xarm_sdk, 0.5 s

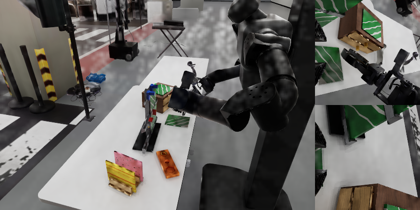R 368 -158 96, 75 16 -65, 1 -97 -22, 32. L 322 92 277, 13 -85 -51, -97 1 -26, 31. Camera 221 1039 797, 19 -85 -50, -98 -21 0
right.set_servo_cartesian([367.8, -158.1, 96.2, -160.9, -46.9, -13.3])
right.set_gripper_position(271)
left.set_servo_cartesian([322.1, 91.8, 276.6, -153.2, -55.4, -112.9])
left.set_gripper_position(262)

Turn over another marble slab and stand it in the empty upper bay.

right.set_servo_cartesian([424.8, -137.5, 33.4, -180.3, -33.7, -2.5])
right.set_gripper_position(342)
left.set_servo_cartesian([322.0, 91.9, 276.5, -153.2, -55.4, -112.9])
left.set_gripper_position(270)
